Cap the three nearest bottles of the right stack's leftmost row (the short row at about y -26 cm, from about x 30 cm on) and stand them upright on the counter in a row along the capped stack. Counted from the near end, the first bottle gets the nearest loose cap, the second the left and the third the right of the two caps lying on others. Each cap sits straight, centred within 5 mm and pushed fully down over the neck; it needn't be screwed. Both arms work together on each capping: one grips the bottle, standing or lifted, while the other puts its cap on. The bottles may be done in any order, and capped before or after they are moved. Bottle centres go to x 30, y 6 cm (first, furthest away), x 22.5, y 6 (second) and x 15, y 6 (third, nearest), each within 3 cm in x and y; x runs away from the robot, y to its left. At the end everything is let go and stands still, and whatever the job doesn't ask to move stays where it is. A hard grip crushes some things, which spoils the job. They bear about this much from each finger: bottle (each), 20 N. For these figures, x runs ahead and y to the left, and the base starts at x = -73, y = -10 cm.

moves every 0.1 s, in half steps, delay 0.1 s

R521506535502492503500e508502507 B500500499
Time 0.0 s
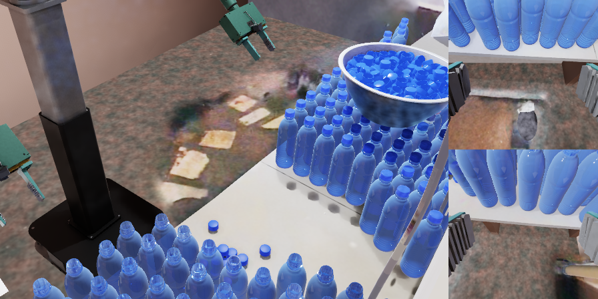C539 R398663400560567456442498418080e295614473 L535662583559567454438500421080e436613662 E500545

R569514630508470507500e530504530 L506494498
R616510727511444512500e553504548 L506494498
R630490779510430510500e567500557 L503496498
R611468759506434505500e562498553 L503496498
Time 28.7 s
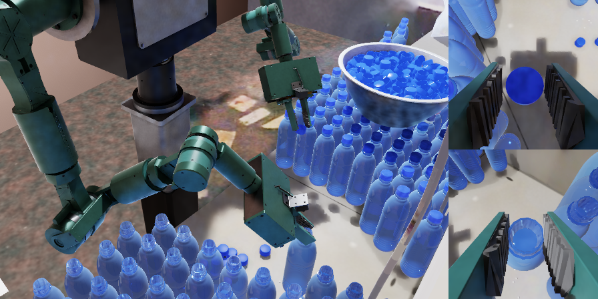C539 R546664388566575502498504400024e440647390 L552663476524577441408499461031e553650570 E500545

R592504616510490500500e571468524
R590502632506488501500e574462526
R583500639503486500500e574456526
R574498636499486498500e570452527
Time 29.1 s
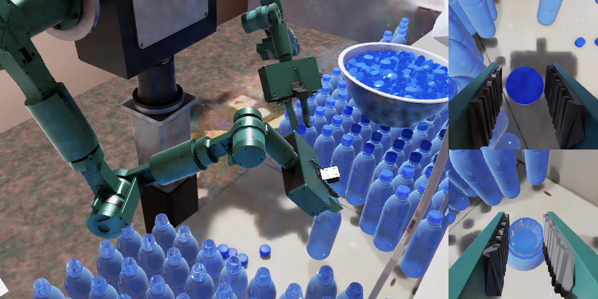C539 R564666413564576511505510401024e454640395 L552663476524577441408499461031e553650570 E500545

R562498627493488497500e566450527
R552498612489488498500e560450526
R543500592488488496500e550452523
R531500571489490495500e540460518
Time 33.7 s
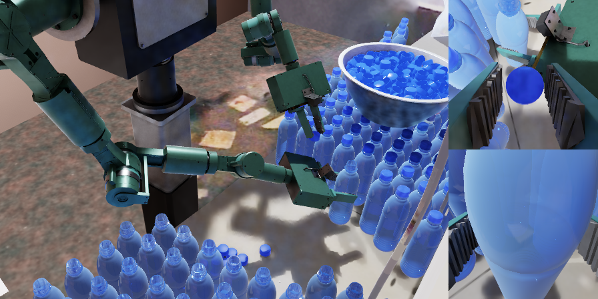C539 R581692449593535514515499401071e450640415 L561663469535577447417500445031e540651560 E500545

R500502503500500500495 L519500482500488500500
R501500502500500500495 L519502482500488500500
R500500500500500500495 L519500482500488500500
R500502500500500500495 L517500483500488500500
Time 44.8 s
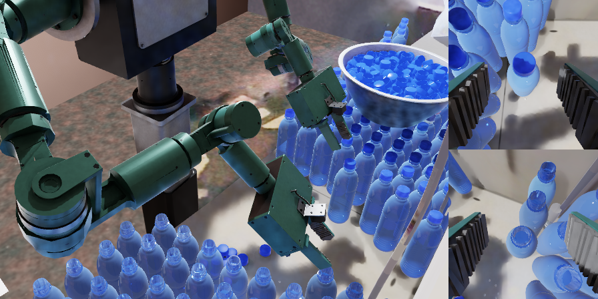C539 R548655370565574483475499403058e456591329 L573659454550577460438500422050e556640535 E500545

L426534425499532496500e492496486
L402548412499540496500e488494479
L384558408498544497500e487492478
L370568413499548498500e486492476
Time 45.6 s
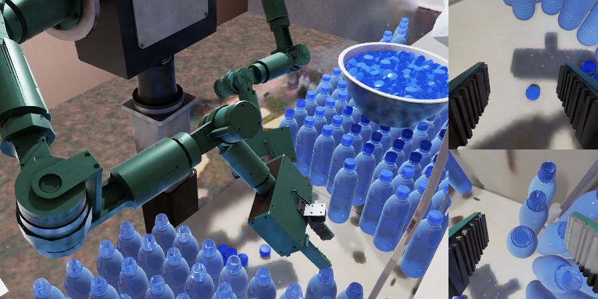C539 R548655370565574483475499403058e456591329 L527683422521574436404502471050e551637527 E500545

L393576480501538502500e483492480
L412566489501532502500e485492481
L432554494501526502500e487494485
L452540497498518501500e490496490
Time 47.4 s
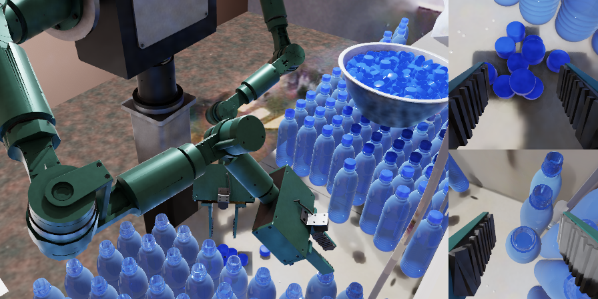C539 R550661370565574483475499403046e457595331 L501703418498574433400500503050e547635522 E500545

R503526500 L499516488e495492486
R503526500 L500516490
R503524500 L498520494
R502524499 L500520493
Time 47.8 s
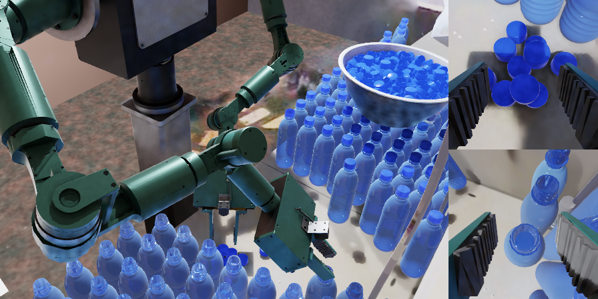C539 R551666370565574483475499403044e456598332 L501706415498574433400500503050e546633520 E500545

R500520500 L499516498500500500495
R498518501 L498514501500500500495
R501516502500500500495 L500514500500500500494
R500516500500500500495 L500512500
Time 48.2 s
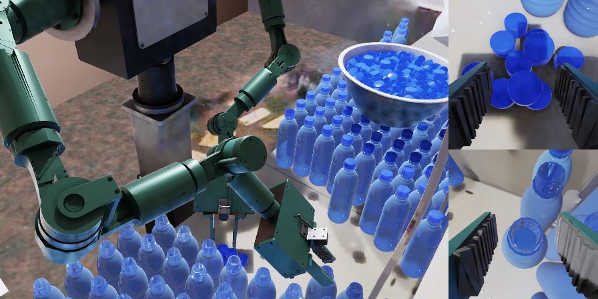C539 R551670370565574483475499403042e456600332 L501709415498574433400500503045e544634520 E500545

R500510500500500500494 L498506501500502500494
R500504500500500500494 L498502501500502500494e503494493
R500500500500500500494 L500502500500500500494
R500500500500500500494 L502502499500500500494
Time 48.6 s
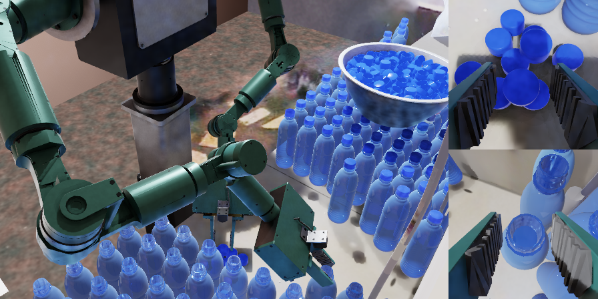C539 R551672370565574483475499403035e456601333 L501710415497574433400500504038e543634519 E500545

R500500500500500500494 L500502500500500500494
R500500500500500500494 L500500500500500500494
R500500500500500500494 L500500500500500500494
R500502500500500500494 L500502500500500500494
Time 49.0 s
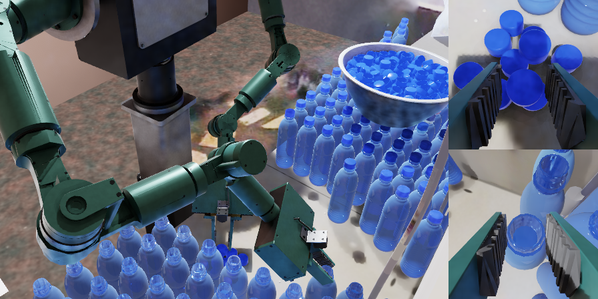C539 R551672370565574483475499403027e456601333 L500710415497574433400500504032e543634519 E500545

L500500500500500500495
L500500500500500500495
L502502499500500500507
hold
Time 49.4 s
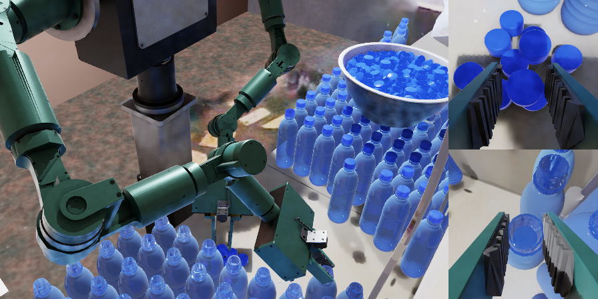C539 R551672370565574483475499403024e456601333 L500710415497574433400500504031e543633519 E500545

hold
hold
R500500500500500500495
R500500500500500500495
R500500500500500500495
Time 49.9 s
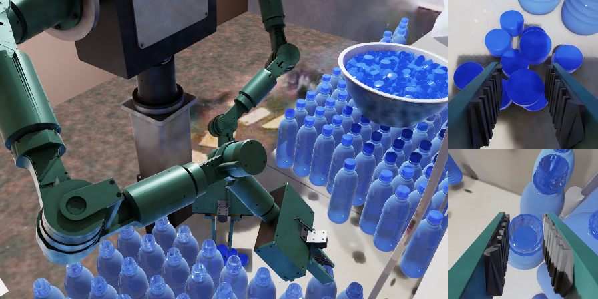C539 R551672370565574483475499403024e456601333 L500710415497574433400500504031e543633519 E500545

R500500500500500500507
hold
hold
hold
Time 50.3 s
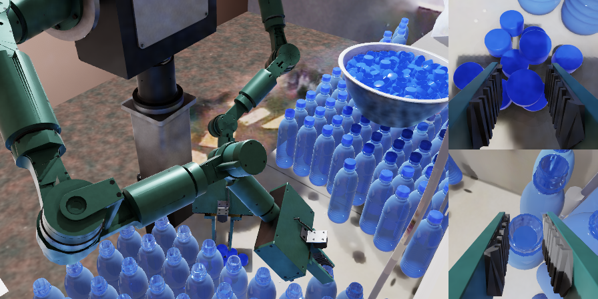C539 R551672370565574483475499403023e456600333 L500710415497574433400500504031e544633519 E500545

R500494500 L500492500
R500488500 L500484500
R501480502 L500478500
R502474503 L500474500
R503472505 L500474500
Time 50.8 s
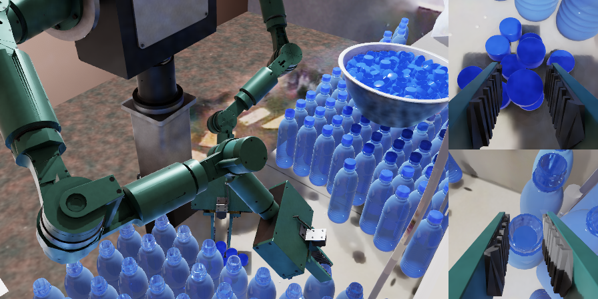C539 R551670370564575483475499403023e457599333 L500707415496574433400499504031e545633519 E500545

R503474508 L502474499
R504476512 L502474499
R505476514 L502472499
R506478515 L502472499
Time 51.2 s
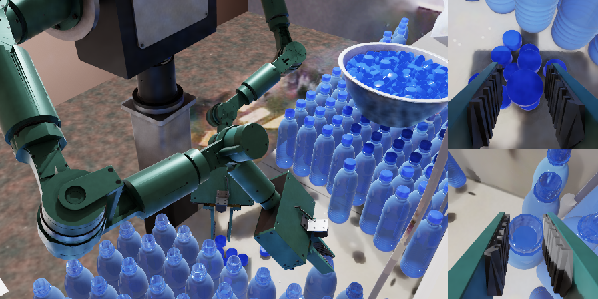C539 R551665371564575482474499403023e458597333 L500701415496574433400499504031e548631518 E500545

R507478517 L500474500
R505486511 L500486500e509488489
R502494503 Le506492491
hold
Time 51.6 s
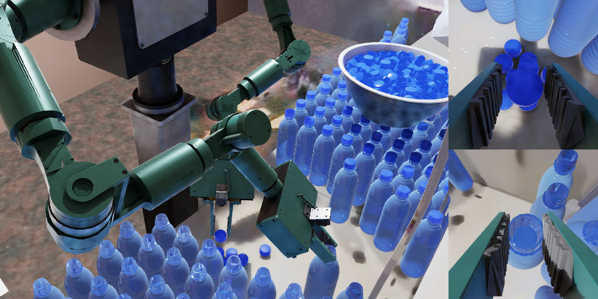C539 R552662374564575482474499403023e460596334 L500697415497574433400499505031e550630516 E500545

hold
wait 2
L503494500e500500500
L510480503500496500500e505502504
L521460505501492502500e509506509
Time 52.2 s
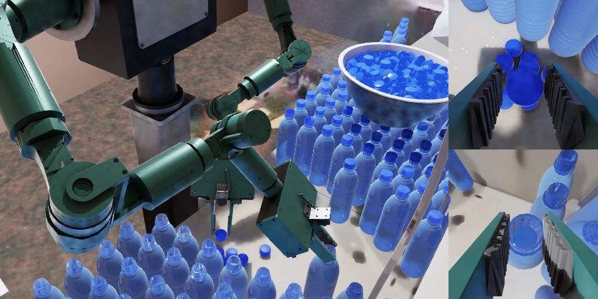C539 R552662374564575482474499403023e460596334 L500696415497574433400499504031e551629516 E500545

L533438506501490502500e516508516
L550422512500488503500e521510519
L569406518501486504500e526512526
L589396526502484503500e526514530
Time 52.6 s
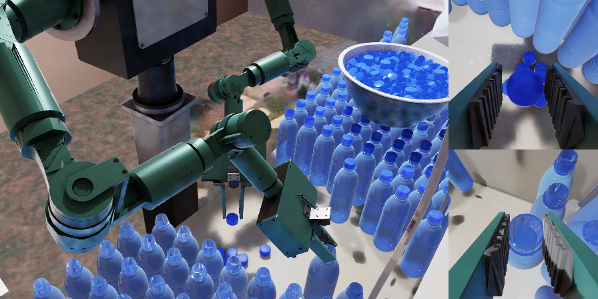C539 R552662374564575482474499403023e460596334 L509681417501574433400498496031e554631520 E500545

L607388537500482503500e526516533
L623386553498480501500e528516537
L636392568500480500500e526516538
L643400585500480500500e525516539
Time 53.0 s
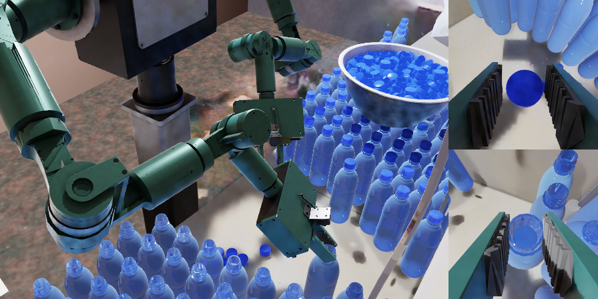C539 R552662374564575482474499403023e460596334 L532657426508575434401496484031e560634527 E500545

L643412600500480500500e523516540
L636424607500482497500e522514538
L620440609500482497500e519512533
L601456605502484499500e515510531
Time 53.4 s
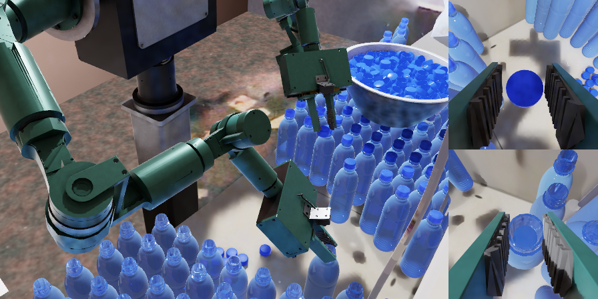C539 R552662374564575482474499403023e460596334 L562639447518574436404498470031e565637535 E500545

L580470593502486499500e511508526
L555480571500490497500e508506519
L531490541e504504512
L511498516e502502503
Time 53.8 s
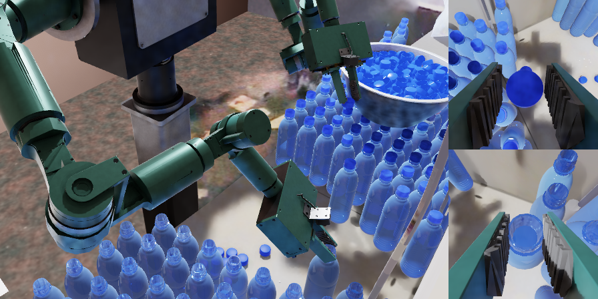C539 R552662374564575482474499403023e460596334 L576633464524574438407500463031e567638540 E500545

L502500503
hold
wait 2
R504504517501498502500e510502508
R516512557504492502500e531500527
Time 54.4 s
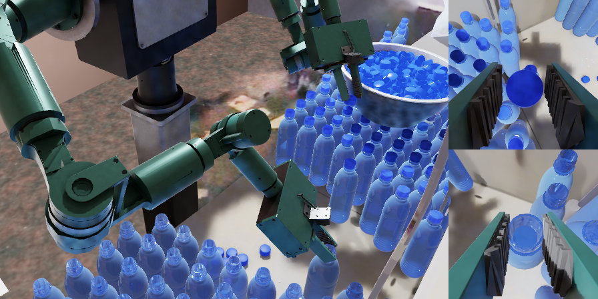C539 R552662374564575482475499403023e461596335 L577633465525574438407500462031e567639540 E500545

R528520610507486503500e557496553
R536520656508478504500e580488579
R536518687506472505500e590478600
R531512701504470502500e590468618
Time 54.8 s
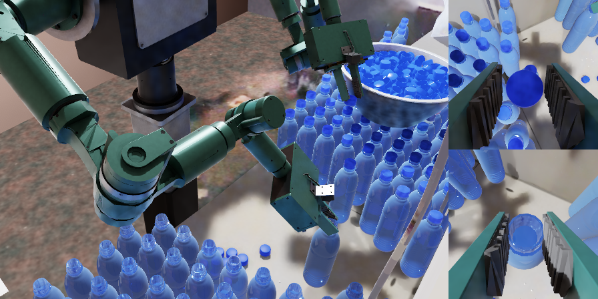C539 R558666399563577493486502401023e473594347 L577633465525574438407500462031e567639540 E500545

R527502701500470500500e584460629
R521494690498470497500e572454633
R515488671497474495500e555452627
R510484640494478495500e538454613
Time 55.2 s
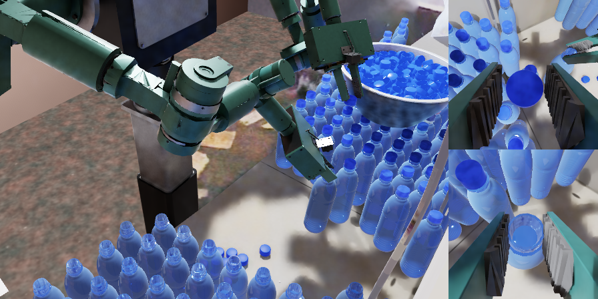C539 R564666439564577507507502400024e489586372 L577633465525574438407500462031e567639540 E500545

R506482606495482493500e523464589
R505488563497490495500e512478552
R502496523e503492522
R499500506
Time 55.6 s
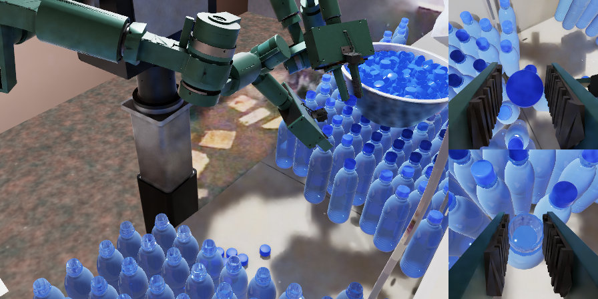C539 R565663459566575512518500402024e494580388 L577633465525574438407500462031e567639540 E500545

hold
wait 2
R504508502
R507516507
R507520510
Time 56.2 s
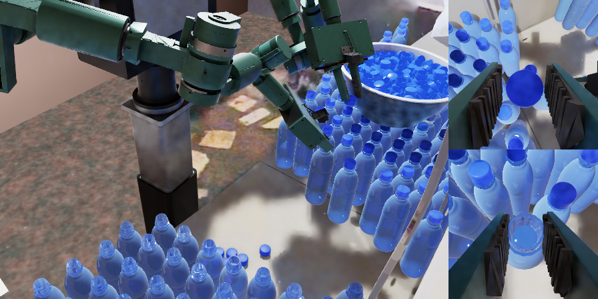C539 R566664458566575511517499401024e494580389 L577633465525574438407500462031e567639540 E500545

R504520509e493534505
R501522509e491538501 L491508504500496500500e474510494
R502522506 L484514509500492500500e462516498
R499522506 L478518511501492502500
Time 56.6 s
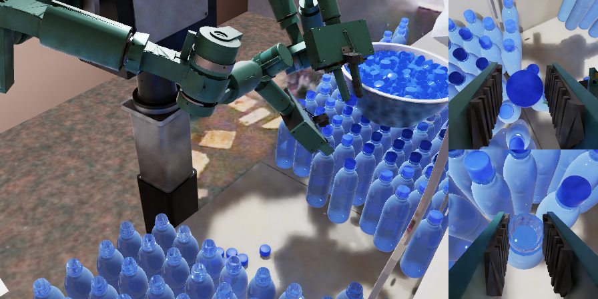C539 R567668459566575511517499402024e493586391 L577634466527574439408500460031e565640540 E500545

R501522502 L480518509501492502500
R501520502 L480518509500494500500
R500518503e490532497 L480518509500494500500
R498510501500500500540e491532494 L481520508500492500500e461518510
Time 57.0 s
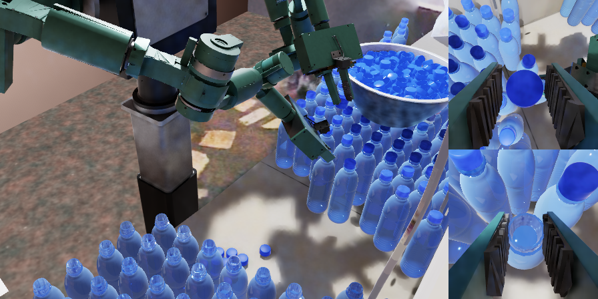C539 R568672459566574510517499401024e492589392 L573637468530575441410500456031e559643542 E500545

R498506501500500500540 L481520508500492500500e459518512
R498514501503500493540 L480522507500494500500
R497522500502500486535 L482522505500494500500
R496528498501500484523 L482522505500492500500
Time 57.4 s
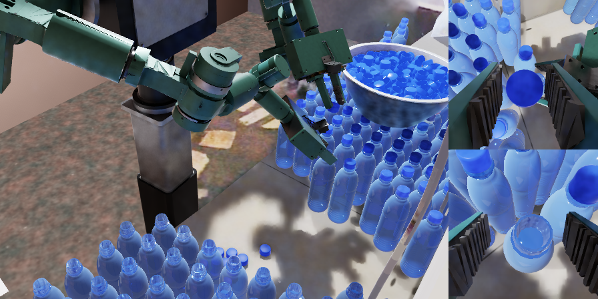C539 R568673461569571512518499402060e490594392 L569641470533575442413500451031e552646544 E500545

R497526500501500484512e478554496 L483522504500492500500
R497526502504502485500e475560496 L483522504500494500500
R497528500504502485500 L485524503500494500500
R497528500501500484500 L487526502500492500500
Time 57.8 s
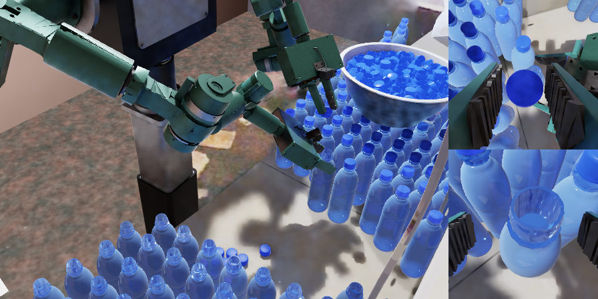C539 R568678461577562513517499401078e486604391 L565646470536575444416500446031e548648548 E500545

R496528501501500484500 L487526502500492500500e470510516
R496528501502502486500 L486524500500494500500e472510515
R496526501502502486500e465554505 L487524499501494502500
R496518501501500492500e471544501 L494516499
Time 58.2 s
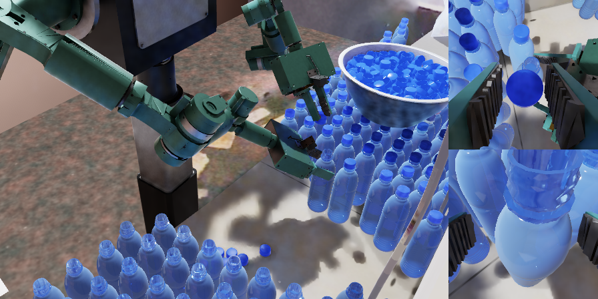C539 R567683461584553513516499401078e482612392 L563651471539575446419500442031e543649552 E500545

R494518499501500492500 L496514498500496500500
R498518501502500489500 L493518497500494500500
R497520502501500492500 L494518499
R497516500501500492495 L496516498500496500500
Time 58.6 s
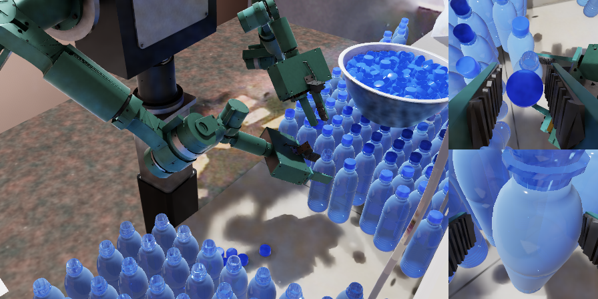C539 R567686461588546514516499401078e476620393 L561654470540575447421500439031e541650553 E500545

R497516500501500492495 L498514497
R497516502501500492500e472532510 L498514497500496500500
R498512501500500493500e472532510 L498512497
R497514500501502494495 L498512497500496500500
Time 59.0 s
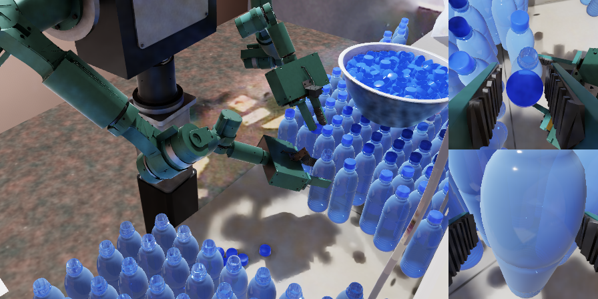C539 R567689461590540514516499401075e472624394 L561657469542575449422500437031e540650555 E500545

R497512500501502494495 L499510498
R497510502501500494495 L499510498
R498510501502500496495 L499510498500498500500
R498510501500500497500 L498508497
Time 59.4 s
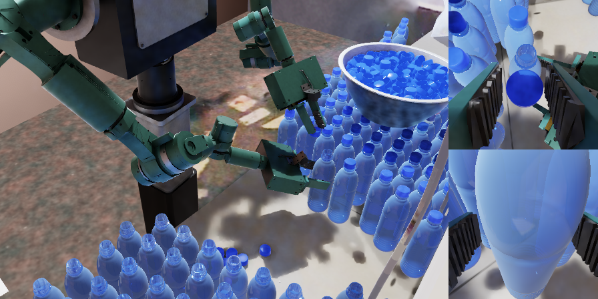C539 R567691460592536513515499401069e469628396 L560659469542575449423500436031e539651555 E500545

R498508501499500496500 L498508497500496500500
R498506501e482518505 L499506498
R498504501500500500495e483516500 L499504498e510500500
R497504500501500502495 L500506497e512500499
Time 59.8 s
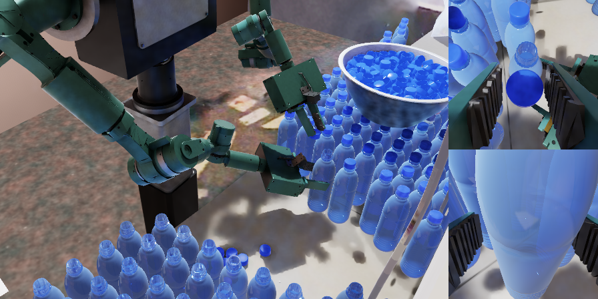C539 R567692460593534513515498401066e467630398 L560660468543575450425500434031e538651556 E500545

R497502500500500500495 L502508496500498500500
R498502501500500500495 L500508497
R500502500500500500495 L499508498
L500508497500498500500
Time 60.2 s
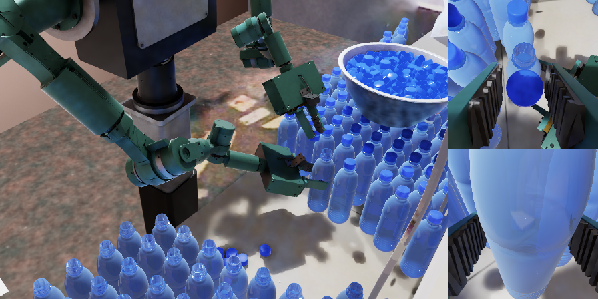C539 R567692460593534513515498401060e466630398 L560661467544575450425499434031e539651555 E500545

L500508497
Re490510500 L499504498
Re490510500
R498502501500500500495
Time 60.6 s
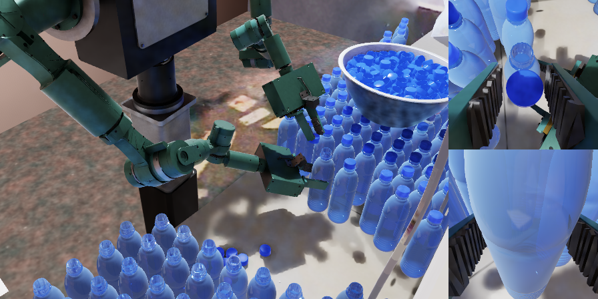C539 R567692460593534513515498401058e465631398 L560662467544575451426500433031e539651556 E500545

R501500502500500500495
R500500500500500500495
R500500500500500500495
R500500500500500500495
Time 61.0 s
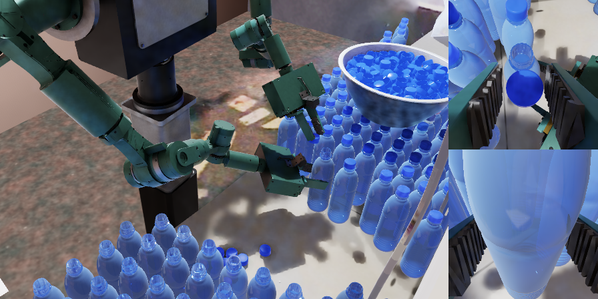C539 R567692460593534513515498401057e465631398 L560662467544575451426500433031e539651556 E500545

R500500500500500500508
hold
hold
hold
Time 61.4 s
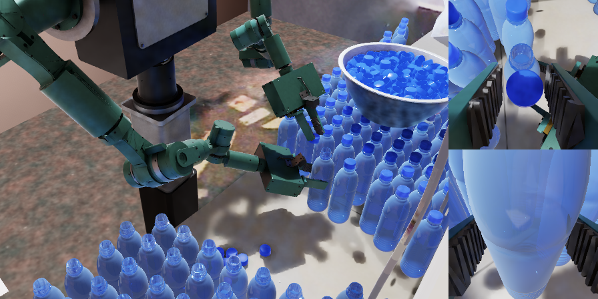C539 R567692460593534513515498401057e465631398 L560662467544575451426500433031e539651556 E500545

L508504494491498491490
L515506490483498483490
L516508489481500479490
L516508489481502479490
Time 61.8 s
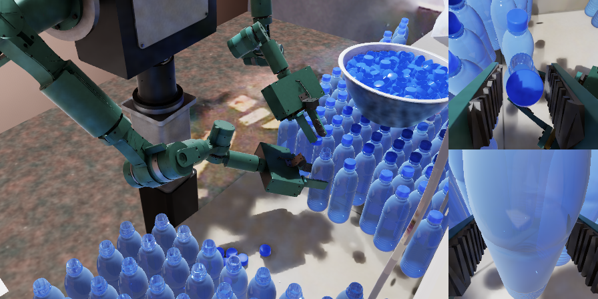C539 R567692460593534513515498401057e465631398 L562663465550567445427499432031e540651561 E500545

L516508489482502481490
L516506489483500483490
L510504493488500489490
L508502494497500495490
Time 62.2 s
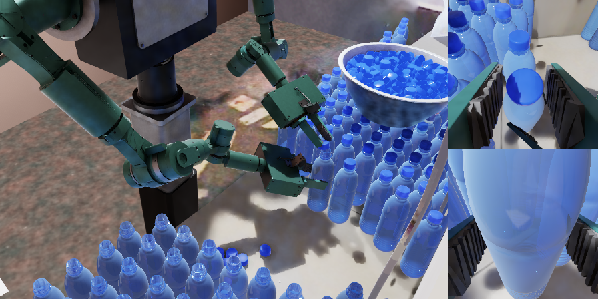C539 R567692460593534513515498401057e465631398 L565664463558552437427500432031e543651570 E500545

L509502491
L510500490
L509500491
L505500494
